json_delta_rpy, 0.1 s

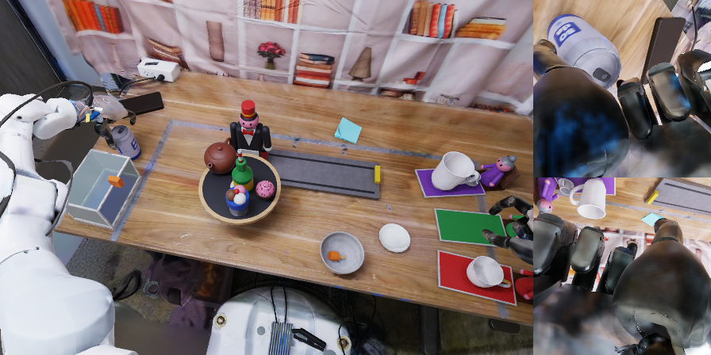R 391 -372 270, 43 64 -63, -90 35 -26, 35, tips 42 -145 239, 43 -189 238, 36 -145 142, 59 -145 137, 72 -151 118. L 617 586 102, 3 26 -97, 99 -10 0, 89, tips -56 124 225, -57 229 222, -21 160 127, 2 159 126, 18 171 111. Camera 30 28 884, 54 9 -84, 16 -99 0

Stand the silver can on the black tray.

{"right": {"grip": 0.38}, "left": {"position": {"x": 1.0, "y": -1.0, "z": 0.1}, "grip": 0.55, "thumb": {"thumb_x": 3.9, "thumb_y": 10.5, "thumb_z": 1.2}, "index": {"index_x": 5.1, "index_y": -12.2, "index_z": 2.0}}}
